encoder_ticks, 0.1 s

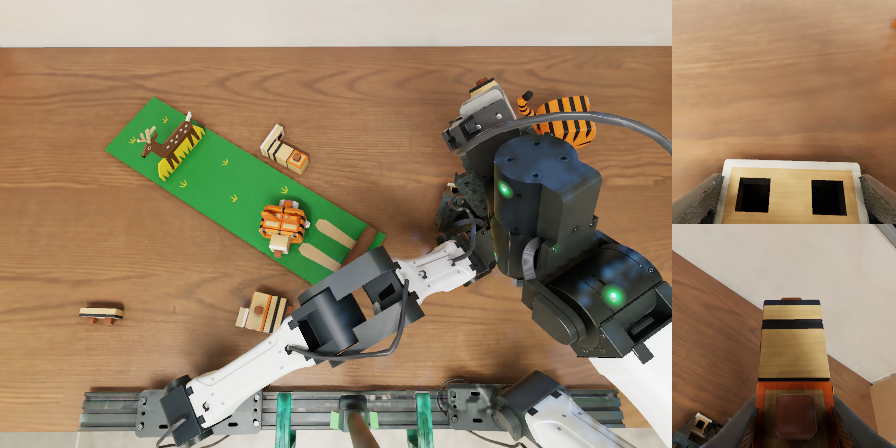R joints 33 63 64 -31 35 -24, 326 -166 353, 91 -13 -39, 15 -77 62, 31. L joints -63 151 108 -2 -45 -35, 391 -228 15, 86 -10 -50, -12 -99 -1, 63. Camera 65 33 784, 33 -1 -95, -1 -100 0
2422,2761,2780,1700,2446,1775,31,1333,3767,3279,2022,1534,1645,63

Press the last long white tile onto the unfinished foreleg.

2422,2761,2780,1700,2446,1775,0,1333,3752,3282,2004,1533,1645,23
